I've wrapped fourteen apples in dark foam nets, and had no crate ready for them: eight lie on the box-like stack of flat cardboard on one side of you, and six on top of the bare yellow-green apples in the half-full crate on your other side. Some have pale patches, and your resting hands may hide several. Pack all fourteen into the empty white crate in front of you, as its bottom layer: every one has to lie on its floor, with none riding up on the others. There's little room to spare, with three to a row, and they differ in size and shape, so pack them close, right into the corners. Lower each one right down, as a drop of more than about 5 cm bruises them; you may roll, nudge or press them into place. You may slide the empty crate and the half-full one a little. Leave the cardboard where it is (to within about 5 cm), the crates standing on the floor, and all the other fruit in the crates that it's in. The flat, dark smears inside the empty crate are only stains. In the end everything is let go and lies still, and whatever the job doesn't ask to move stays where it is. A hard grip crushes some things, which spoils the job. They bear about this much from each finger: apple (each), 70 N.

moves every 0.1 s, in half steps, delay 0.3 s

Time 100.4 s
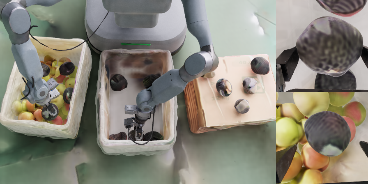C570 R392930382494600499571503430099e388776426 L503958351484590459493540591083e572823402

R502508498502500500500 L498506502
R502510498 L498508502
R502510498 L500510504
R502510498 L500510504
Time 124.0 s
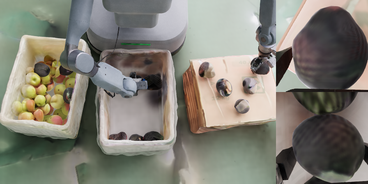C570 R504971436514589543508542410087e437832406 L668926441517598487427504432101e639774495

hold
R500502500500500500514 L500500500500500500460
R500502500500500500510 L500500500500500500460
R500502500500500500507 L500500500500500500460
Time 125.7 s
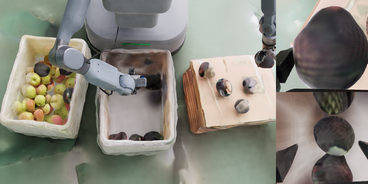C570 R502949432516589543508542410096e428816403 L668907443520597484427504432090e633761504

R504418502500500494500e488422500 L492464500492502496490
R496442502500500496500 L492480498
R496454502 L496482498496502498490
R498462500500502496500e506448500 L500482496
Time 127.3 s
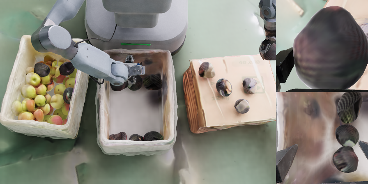C570 R502912433525586545511543411096e422781403 L667887442526592471424500435090e621746513

hold
hold
hold
hold
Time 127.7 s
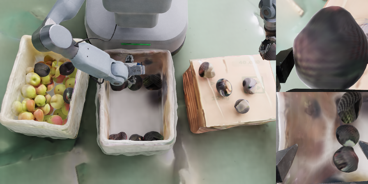C570 R502912433525586545511543411096e422779403 L667887442526592470424500435090e621746513

hold
R496488496498500498500 L488500494
R488478494496498500500 L478502487
R474460487492494502500 L455502473498506500490
R466446485490492502500 L439502464498508500490
R474458487492494502500e495438520 L447502471500506502490
R468464491494496500500e493442524 L447504471498506502490
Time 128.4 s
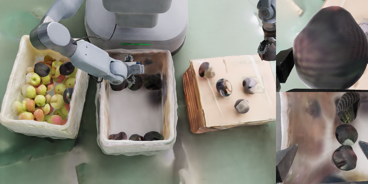C570 R501908432525587543512542410096e421776404 L665887441526592471424501435090e621746513

R458462491492494498500 L443502468498506500490
R450456487490494498500 L427504460498508502490
R468470493494496498500 L449502471500506502490
R462476495496498494500 L451502473500506500490e508504482
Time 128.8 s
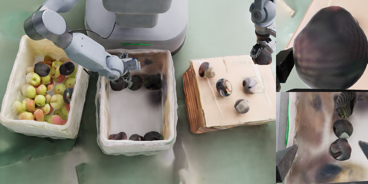C570 R495900429523589539516536408096e418765409 L655887435525592469422500438090e622746513

R446478495496498490500 L443502468498506498490e513506480
R434476492496500490500 L425506462498510502490
R456484497498500494500 L447504475500506502490
R454488497498500492500 L453502475500506500490
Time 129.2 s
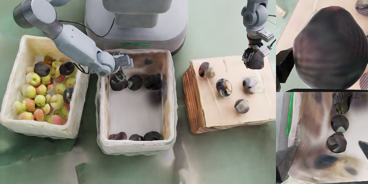C570 R487893427526590535520531407096e410758416 L645887429525591468420500440090e624748511

R440486498496498486500 L443502468498506500490
R426486496496502484500 L427504460498508502490
R452492499498502490500e440514556 L449504473500506502490
R452494497498502492500e445520555 L451502473498506500490
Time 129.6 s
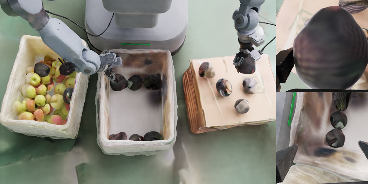C570 R476890425532589534523527407096e398756426 L634887423523591466417500444090e627751508

R442490496498500488500 L445502470498506500490
R428490492496502486500 L425504462498510502490
R450494493498502492500 L451502475500506500490e519524472
R452502499498500496500 L449500475500508500490e517524470
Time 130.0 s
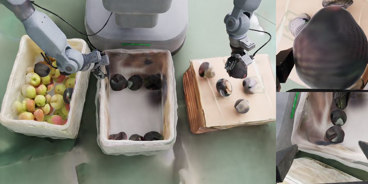C570 R465888426540586532526523406096e385758438 L624888417522591465415500447090e631756505

R442504506498496498500 L443502470500512500490
R430508508498498498500 L425502464498514502490
R452504503e473522543 L453502477498510500490
R452512509500496504500e479522533 L449502477498512500490
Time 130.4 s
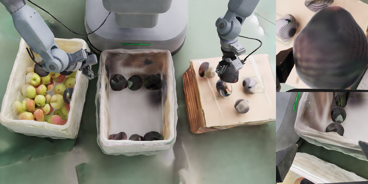C570 R454887425544584531528520406096e377761450 L613888411521591463413500451090e635763499

R444518516500492510500 L443502474498516498490
R435522520500494510500 L423502468498520502490
R458514515500496506500 L449500481500514502490
R458520515500496506500 L451500479498514500490
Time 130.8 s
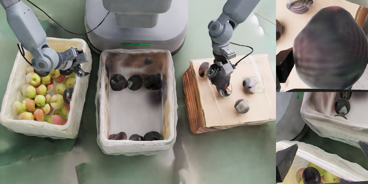C570 R443889428542585532531520407096e373764458 L603888406518590461409501459090e639772494

R447528519498492510500e485520524 L441500474498518498490
R437534524500492510500e481528530 L423502470498524500490
R462522515500496506500 L449500479498516500490
R464528509500498504500 L451500479496514500490
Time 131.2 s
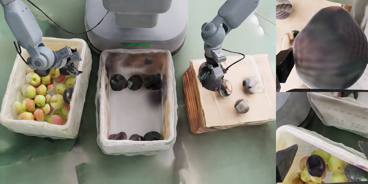C570 R433893431536587533534521408096e371765461 L591889401514590459405501469090e642783488

R456540511498496504500 L441500472496518498490
R446550517500494504500e483542522 L425500470496522500490
R464532513e483540524 L451498477496514500490
R470536505498498500500 L453500477496514500490
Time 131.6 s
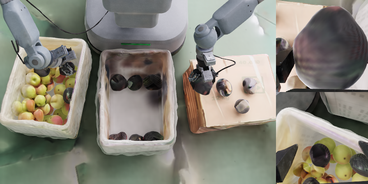C570 R424899434530589533537521410096e369769465 L580889397510589456402502481090e642796482

R462548501496496498500 L443500472496518498490
R454560507498496498500 L427502470496522498490e475588455
R464540505e494526506 L453502479498514498490e481558469
R470532505498500500500e494524508 L453502479498512500490
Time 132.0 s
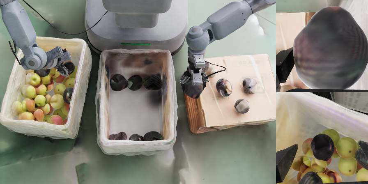C570 R417907436529590533540520411096e366776468 L569889392505588453400502494090e641810475

R474536501496498500500 L445502472496518498490
R466542505498496500500 L427502470494522498490
R476528505 L455502479496514498490
R480520501 L453502481496514498490e481508451
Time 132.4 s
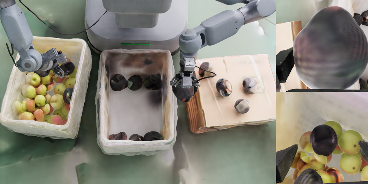C570 R411915436529590532542518411096e366780468 L557889387501587451400504506090e636822467

R484516500 L443502472494516496490e478506439
R482516502498498500500e498510500 L427500470494520498490
R488512502e498508504 L453502479496514498490
R496506500 L455504479496514496490
